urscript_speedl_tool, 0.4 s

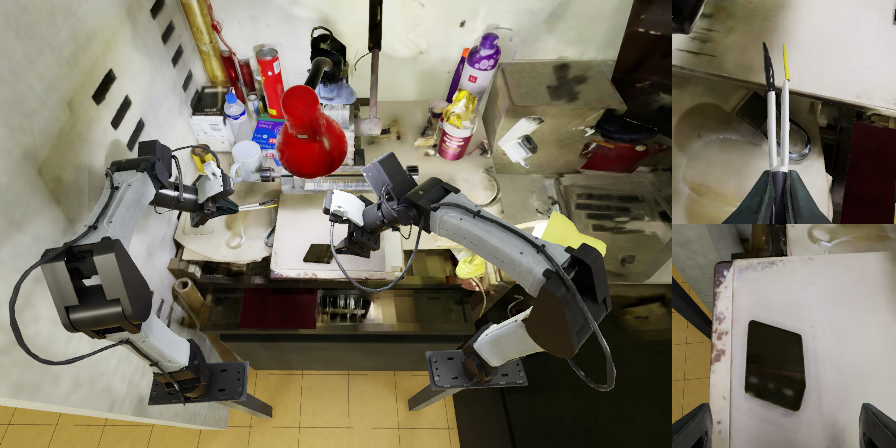R -4 659 386, -68 73 8, 10 -2 99, 72. L -254 674 471, 69 69 24, 26 8 -96, 8. Camera 855, -2 85 53, 100 2 0

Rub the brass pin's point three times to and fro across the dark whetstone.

speedl(in_tool([0.007, 0.001, -0.019, 0.00, -0.01, 0.00]), a=5) # right
rq_move(69) # right
speedl(in_tool([-0.069, -0.084, 0.034, 0.22, 0.09, -0.34]), a=5) # left
rq_move(255) # left
